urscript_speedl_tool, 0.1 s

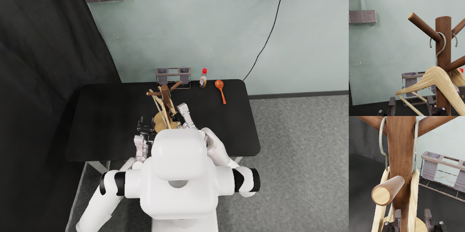R -22 990 609, -49 27 83, 86 -5 52, 36. L -168 981 544, 12 -19 97, 99 1 -12, 51. Camera 1216, -2 87 50, 100 2 0

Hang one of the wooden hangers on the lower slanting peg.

speedl(in_tool([0.002, 0.027, -0.004, -0.05, -0.01, -0.03]), a=5) # right
rq_move(255) # right
speedl(in_tool([0.000, 0.000, 0.000, 0.00, 0.00, 0.00]), a=5) # left
rq_move(75) # left
